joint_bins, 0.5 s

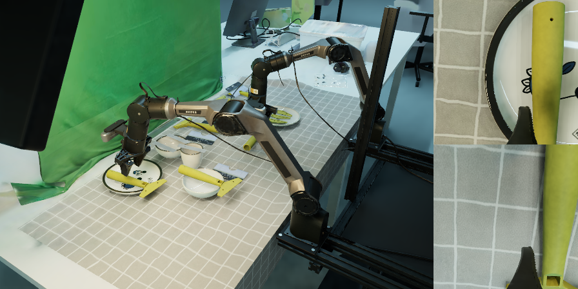R joints 34 120 -95 -2 64 -63, 341 -49 64, -1 3 -100, 99 15 -1, 53. L joints 15 129 -116 -2 64 10, 510 425 83, 29 3 -96, 10 -100 0, 52. Camera -250 1087 746, 48 -71 -52, -83 -56 0

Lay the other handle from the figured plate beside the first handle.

128 133 138 128 112 127 134 129 132 139 127 114 130 134
